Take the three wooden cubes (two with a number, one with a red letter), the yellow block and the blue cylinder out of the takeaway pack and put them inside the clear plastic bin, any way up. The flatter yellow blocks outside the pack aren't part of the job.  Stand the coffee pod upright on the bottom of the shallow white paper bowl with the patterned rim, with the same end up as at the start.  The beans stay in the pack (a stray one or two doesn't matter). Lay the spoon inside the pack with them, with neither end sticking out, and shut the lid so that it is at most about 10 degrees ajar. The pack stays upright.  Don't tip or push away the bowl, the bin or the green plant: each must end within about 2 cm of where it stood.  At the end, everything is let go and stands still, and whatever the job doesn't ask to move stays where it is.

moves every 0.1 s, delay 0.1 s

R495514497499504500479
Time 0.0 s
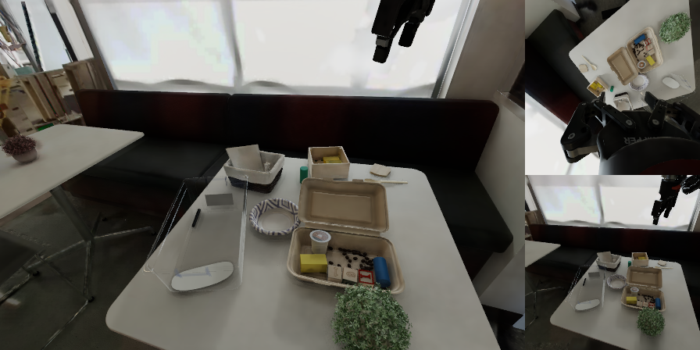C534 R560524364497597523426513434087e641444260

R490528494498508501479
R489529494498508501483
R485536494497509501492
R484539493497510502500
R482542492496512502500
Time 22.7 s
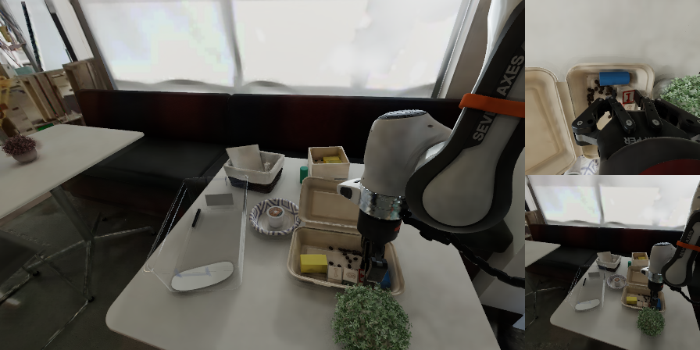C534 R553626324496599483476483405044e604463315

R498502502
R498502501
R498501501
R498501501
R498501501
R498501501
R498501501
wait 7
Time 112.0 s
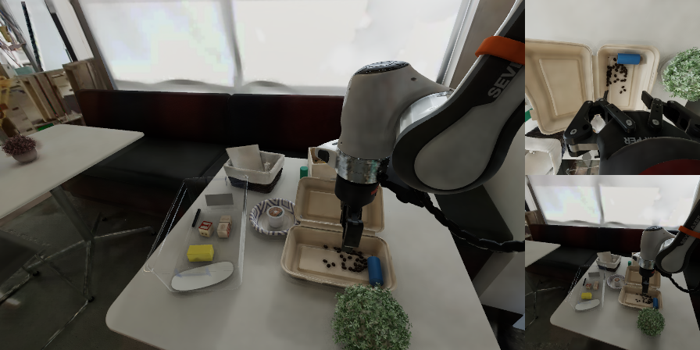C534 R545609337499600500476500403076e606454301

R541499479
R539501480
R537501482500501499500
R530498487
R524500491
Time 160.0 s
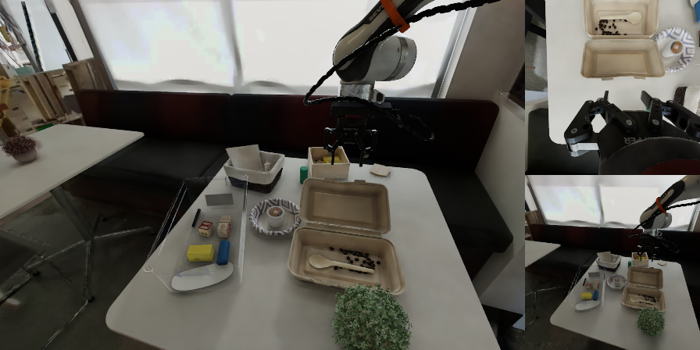C534 R560600395493596473404500526074e611469325

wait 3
R500511499
R500523499
R500534499
R498541501
R496535498
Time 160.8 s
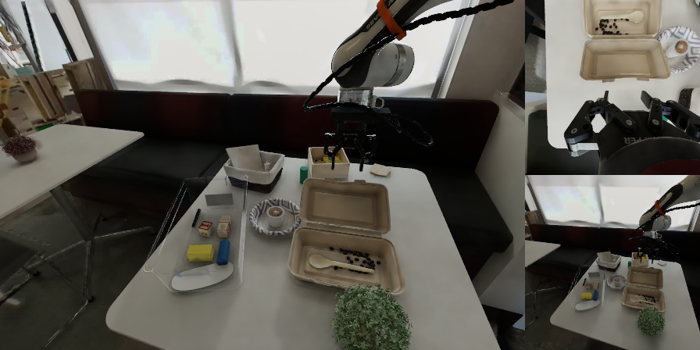C534 R560605393494596472404501527074e610470326

R494525495
R493513491503499501500
R493504488503499501500
R494498485503500501500
R496495482
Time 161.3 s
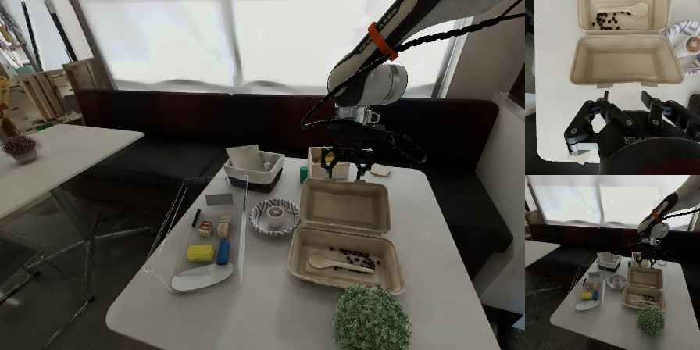C534 R558613391494596471403502526074e608474329

R498489483503500501500
R500482484503500501500
R501477484503500501500
R501474483503501501500
R501473481
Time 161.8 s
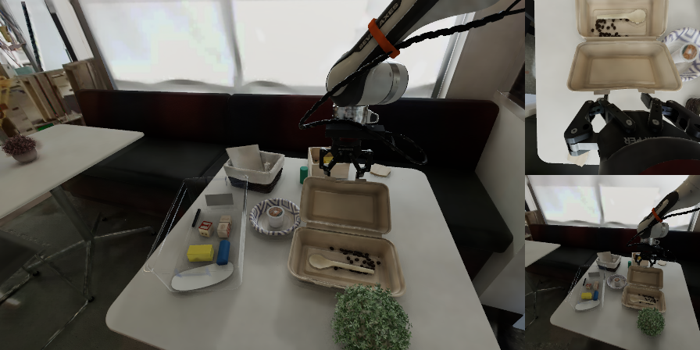C534 R556611387494596472403502526074e608472327

R500472479
R500472477
R501472475
R501472472
R502472470
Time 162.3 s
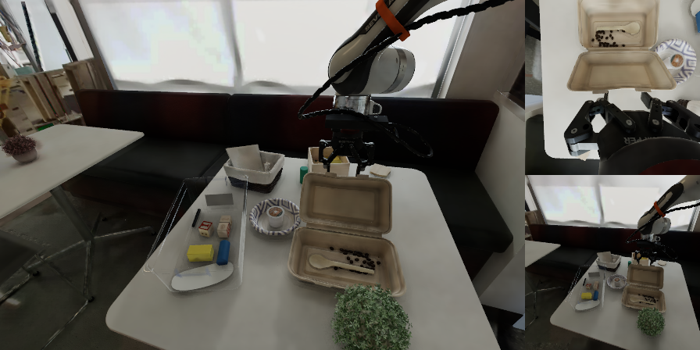C534 R554603383493596473404500527074e609466321

R501474469
R501475467
R501476466
R501477465
R503480472
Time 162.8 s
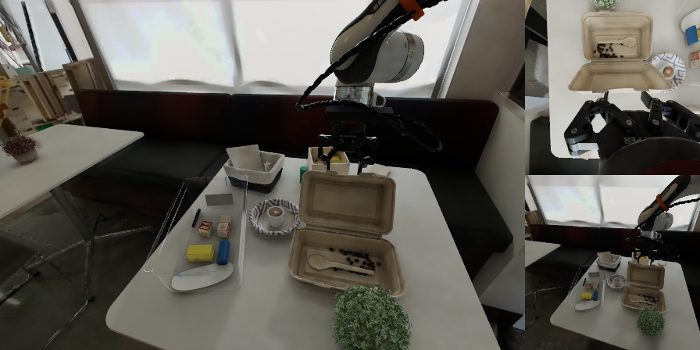C534 R552596376493596473404500527074e610461315

R505482478
R510487494502500500500
R512492506
R514496512502500500500
R513497511
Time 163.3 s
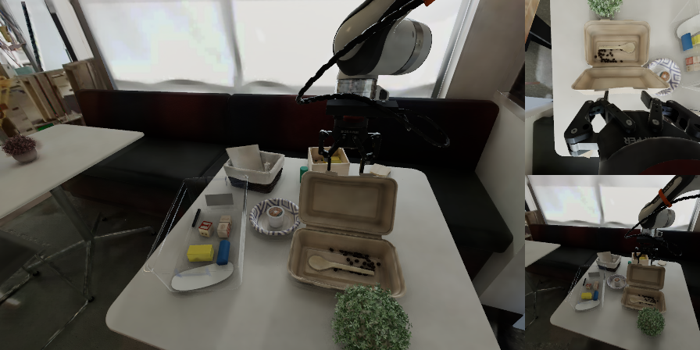C534 R552592373493596474404500527074e611458311

R510498512502498499500
R508499512502497499500
R508500512502497499500
R508501513502497499500
R508502513502497499500
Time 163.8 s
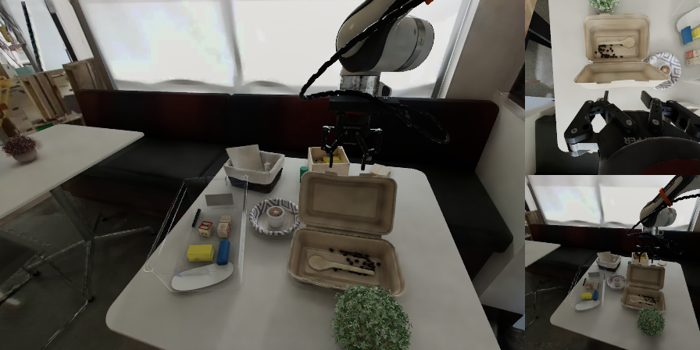C534 R554591377492597475404500529074e612458311

R508503512501497499500
R508503512501497499500
R508503510501496499500
R507502508501496499500
R506502505501496499500
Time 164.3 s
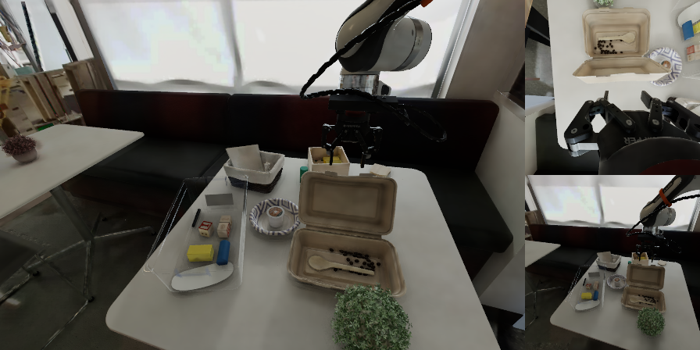C534 R554591381493597476404500529074e611459313

R506501503501496500500
R506501502501496500500
R506501502501497500500
R506501502501497499500
R506501502501497499500
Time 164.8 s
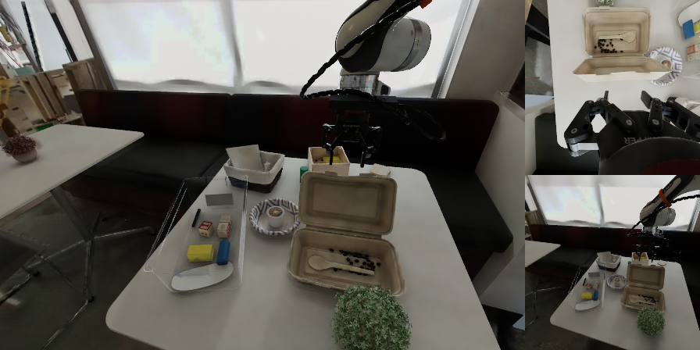C534 R555591381493597476404500529074e611459313

R505501502501497499500
R505501502501497499500
R505501502501497499500
R505501502501497499500
R506501502501497499500
R505501502
R503500501
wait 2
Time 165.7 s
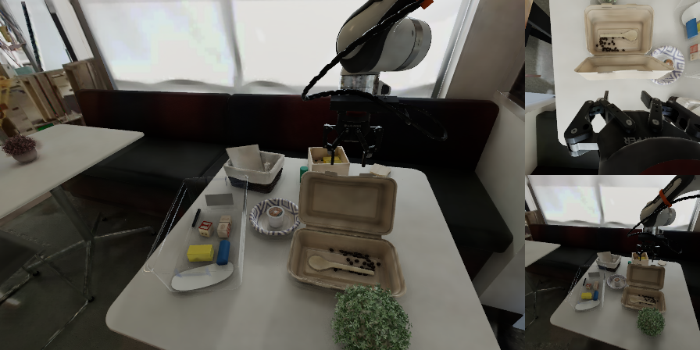C534 R556591382494597477404501527074e611459314

hold
R500511498
R499521497
R498532496
R497538496501499501500
R495533491
R494526486
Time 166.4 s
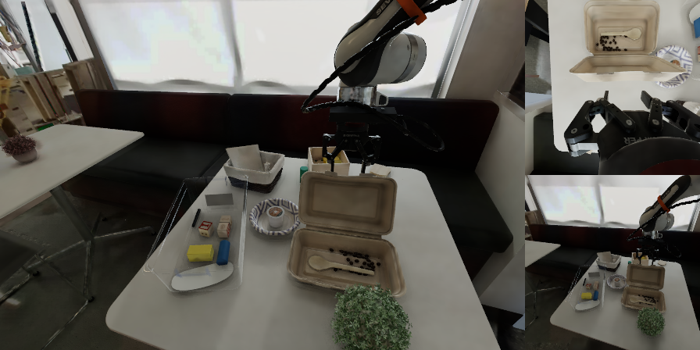C534 R556599380495597475403502526074e610462316

R493513480
R493502476
R493490473
R494480471
R495472466503502501500
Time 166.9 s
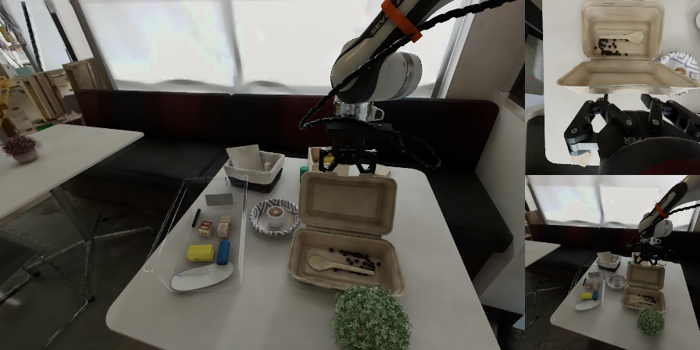C534 R553604374495596474403501523074e609463317

R494467460503502501500
R494471453503503501500
R494476448502503500500
R494485445504503500500
R494493445505503500500
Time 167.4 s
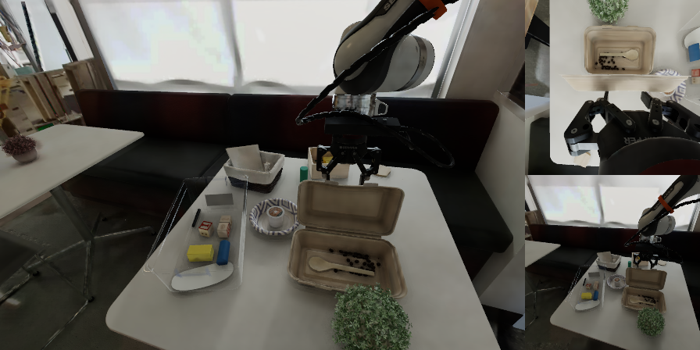C534 R548596362495597475402501522074e610456308

R495501447508504499500
R496507448510504499500
R497513452512504499500
R498517455513503498500
R500521462513503498500
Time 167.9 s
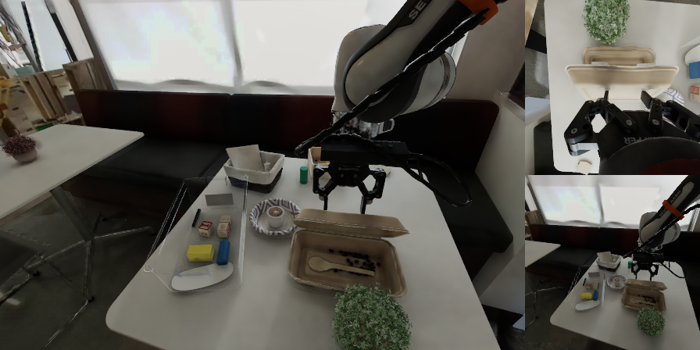C534 R543599344497598482403501523074e608453300

R501521468511503499500
R502519476509502500500
R503518484509502500500
R503517490509502500500
R502516492508503500500
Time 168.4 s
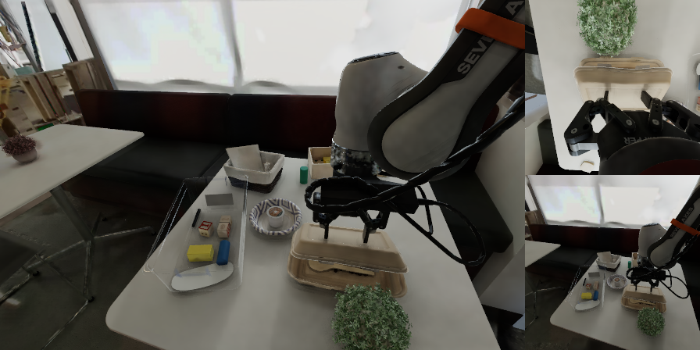C534 R542607333500600493403502523074e605453297

R501514492506503500500
R500510494505502501500
R500508495504502501500
R501508495503502502500
R501509495502502502500
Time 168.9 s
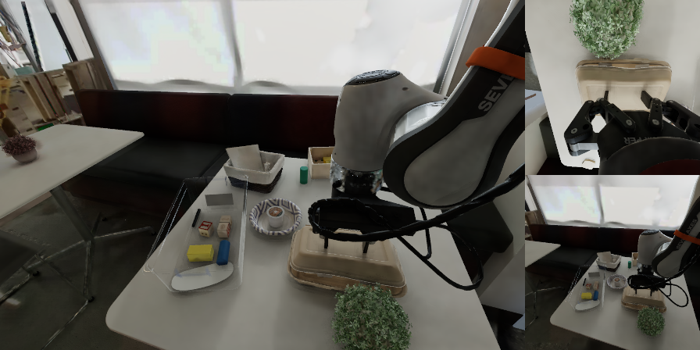C534 R542611331502600498403502523074e601455298

R501509495502502502500
R501507496502502502500
R501504496502502502500
R501501497502502502500
R501500497502502502500
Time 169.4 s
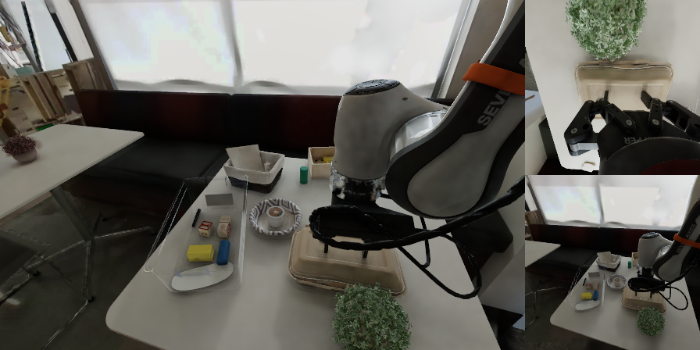C534 R542614330502600499403502524074e599456299

R501499498502502502500
R501499498501502502500
R501499498
R501499498
R501499498
R501499498
R501499497
R502499497
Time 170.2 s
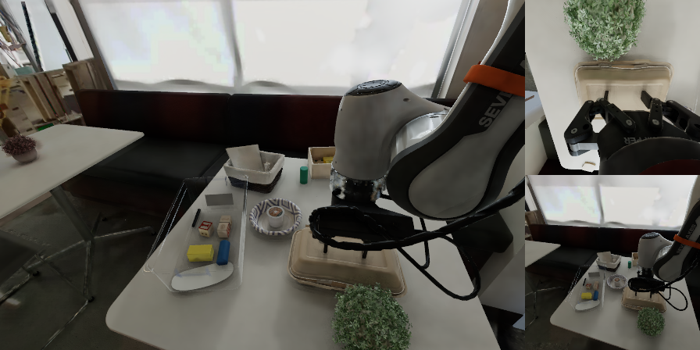C534 R542614330501600499403501525074e599456299

R502499498
R501498499
R501498499
R501498499
R501498499
R501498499
R501498499
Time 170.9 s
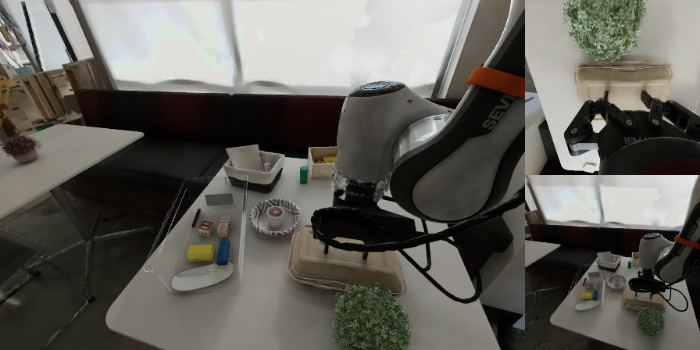C534 R542614330500600499403501525074e599456299

R501498499
R501498499
R501498499
R501498499
R500498499
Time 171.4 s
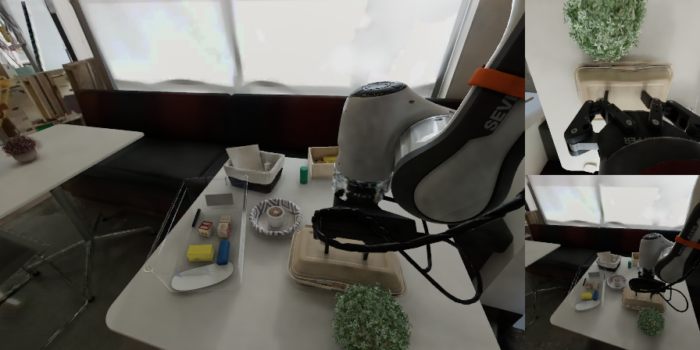C534 R542614330500600500403500526074e599456298

R500498500
R499486500
R500475500
R500457500
R502444498
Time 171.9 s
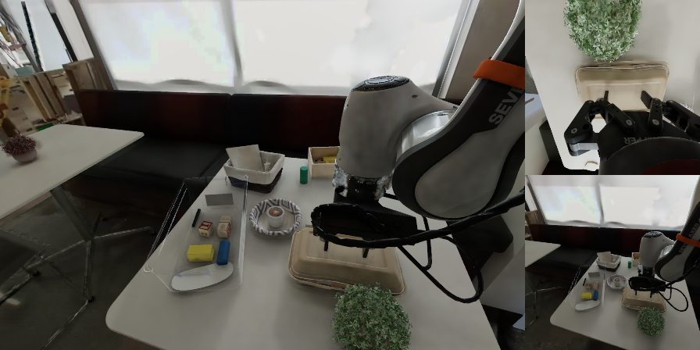C534 R541611330499600500404499527074e601454296

R504434499
R506430499500497499500
R508449499500497499500
R508469499500497499500
R509488498499497498500
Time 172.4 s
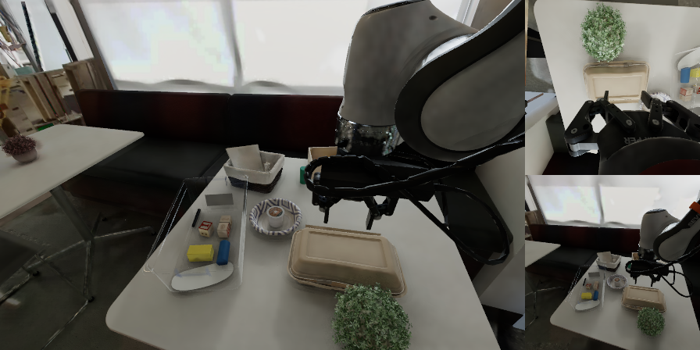C534 R540590330498600501404498527074e613447283

R507499499499497498500
R505503500498498498500
R503502501498498498500
R501501501499498498500
R501501501499498498500
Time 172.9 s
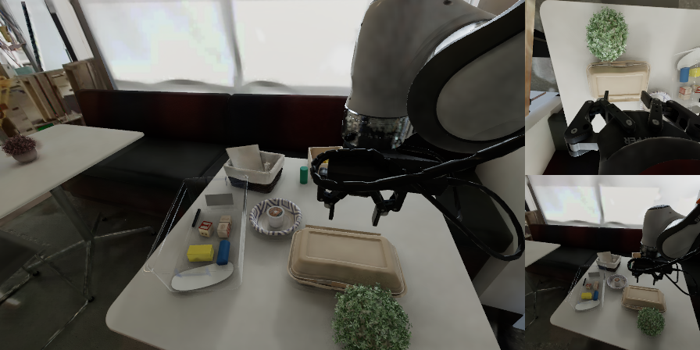C534 R542589329499600501404498527074e616446280

R501501501499498498500
R501501502499498498500
R501501502499498498500
R500501502
R500500502
R500500502
R500500503
R500500503
R500500503
R500500503
R500500503
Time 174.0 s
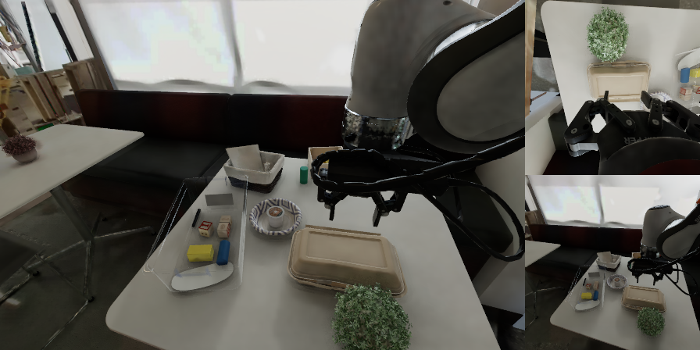C534 R542589329499600501404499527074e616446280

R499500503
R498500503
R497500502
R498501501
R498502501
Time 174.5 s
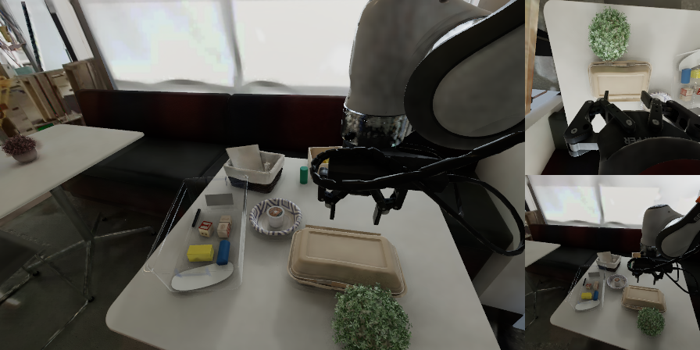C534 R542588330500600500403500526074e616446280

R499502501
R499502501
R500502501
R500502500
R500502500
R500502500
R500502500
R500502500
R500502500
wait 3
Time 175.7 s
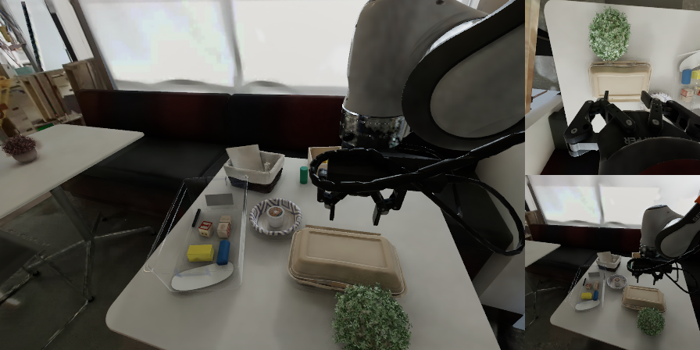C534 R542589330501600500403501525074e615446281

hold
hold
hold
hold
hold
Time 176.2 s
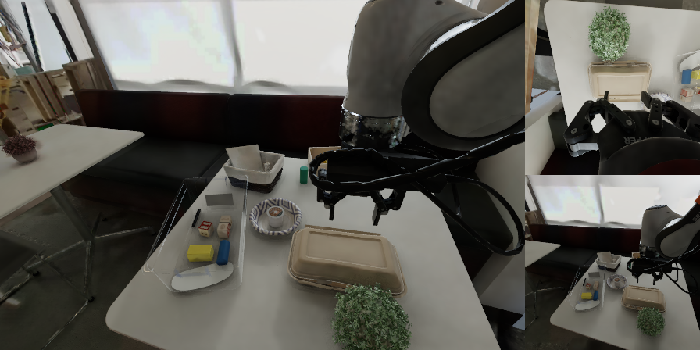C534 R542589330501600500403501525074e615446281

done
